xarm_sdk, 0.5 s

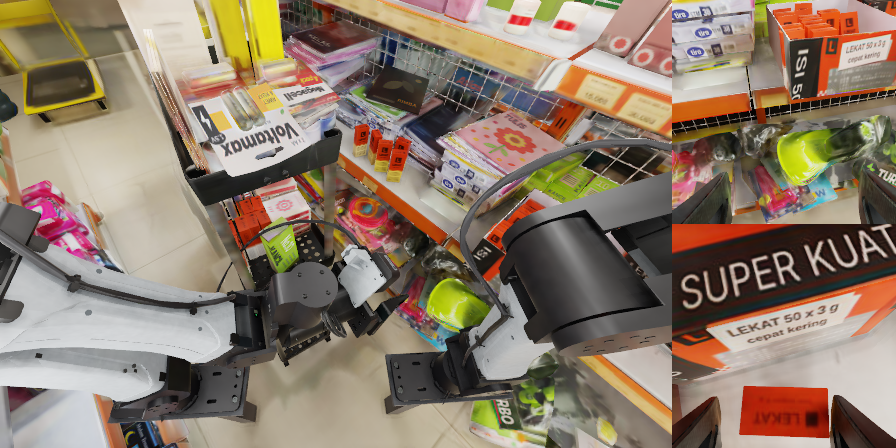R 48 -583 104, 29 -64 -71, -93 -36 -6, 53. L 122 -120 131, 43 -87 -25, -90 -44 -1, 65. Camera -83 -7 546, 62 -6 -78, -5 -100 3
right.set_servo_cartesian([48.0, -582.5, 104.3, -174.9, -44.2, -72.6])
right.set_gripper_position(463)
left.set_servo_cartesian([122.0, -119.8, 130.8, -176.9, -75.3, -66.8])
left.set_gripper_position(563)

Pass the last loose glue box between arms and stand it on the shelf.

right.set_servo_cartesian([46.1, -583.3, 90.9, -173.9, -41.9, -74.5])
right.set_gripper_position(471)
left.set_servo_cartesian([122.2, -119.9, 131.0, -177.0, -75.3, -66.8])
left.set_gripper_position(572)
